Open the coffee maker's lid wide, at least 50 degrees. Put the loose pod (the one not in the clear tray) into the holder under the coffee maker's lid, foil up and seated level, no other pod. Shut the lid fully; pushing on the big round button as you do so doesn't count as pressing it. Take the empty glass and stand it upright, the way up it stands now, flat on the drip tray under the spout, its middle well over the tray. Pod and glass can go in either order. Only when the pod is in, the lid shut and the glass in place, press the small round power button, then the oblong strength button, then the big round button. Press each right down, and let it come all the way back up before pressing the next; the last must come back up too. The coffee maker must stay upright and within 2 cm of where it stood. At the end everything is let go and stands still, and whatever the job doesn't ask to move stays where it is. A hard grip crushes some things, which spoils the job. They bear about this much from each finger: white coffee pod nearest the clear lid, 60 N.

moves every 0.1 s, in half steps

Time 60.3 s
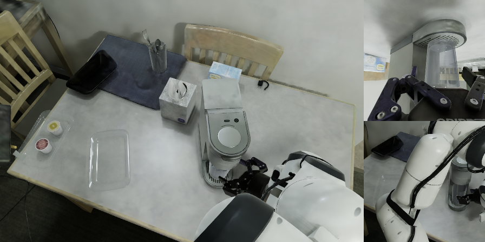C559 R535711331443554562427502432089e524576246

R552418416494494499500
R556394422483494490475
R558378432472494480475
R552360460465496475460
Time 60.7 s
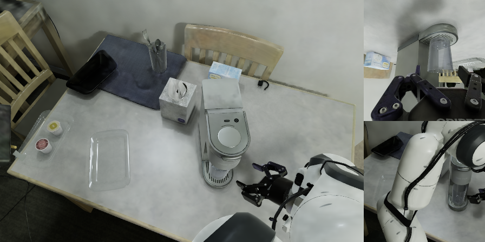C559 R547699323445561557429503430072e518571239

R544350481463496472465
R538348504462498467460
R534352516461500464463
R523358531461502464460
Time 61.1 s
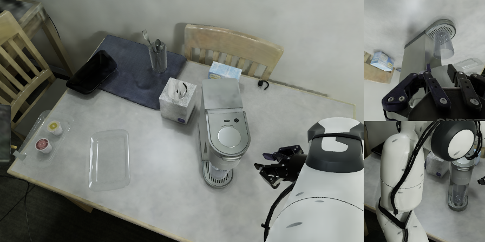C559 R554676325455577545431503427034e505563232

R515362538461502464462
R494372550460504464471
R477380560458504463480
R456408557461502466489
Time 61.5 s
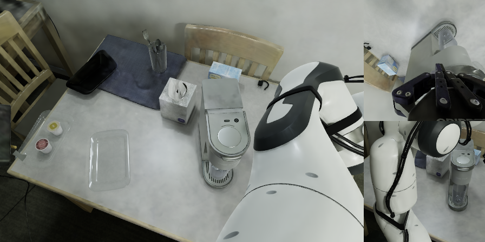C559 R553656335472591530432503427001e496561229

R443430551465502471500
R440450543468504474500
R461472522474504484500
R458480518474504481500
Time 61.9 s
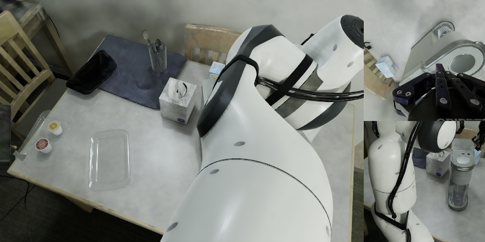C559 R543648343484597519433503426000e493561231

R458486518471504478500
R457488522471504478500
R464498521473504478500
R478510514474504479500
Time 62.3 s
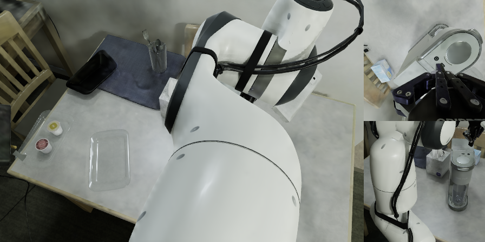C559 R535646347494600508434502425000e492561233

R497526505481506484500
R508536502485506491500
R512538497489506495500
R514534498492506494500
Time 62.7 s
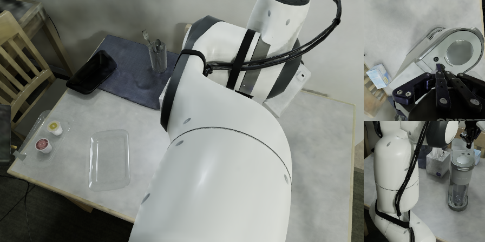C559 R534650347497600502434499425000e493562235

R514528498494506493500
R512522499496506494500
R510520498496504494500
R508522497496504494500
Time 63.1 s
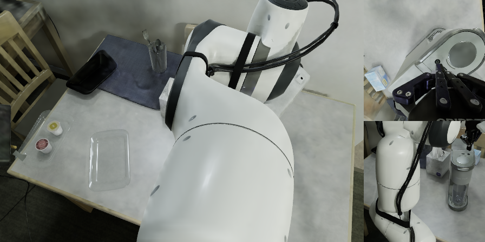C559 R535653347497600501434499425000e494562237

R508526497496504494500
R508524497497504492500
R508520497497504492500
R507514494497504492500
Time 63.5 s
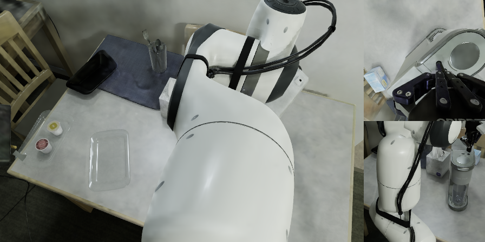C559 R535655348497600501434499425000e495562237

R507510494499504493500
R507508494499504493500
R507508494496504494500
R505506494498504495500
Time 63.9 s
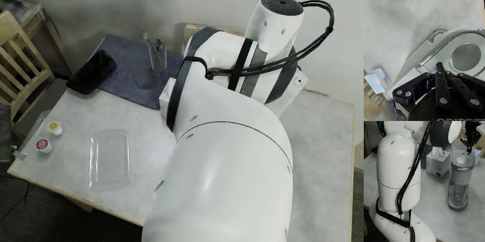C559 R535656347499600500433499425000e495563237

R503502495
R504502497
R504500497
R504498497
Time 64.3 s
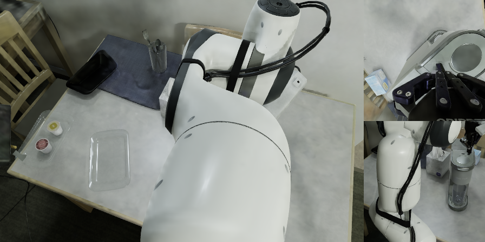C559 R535657347500600500433500426000e494563237

R502496496
R501496498
hold
R498496499
hold
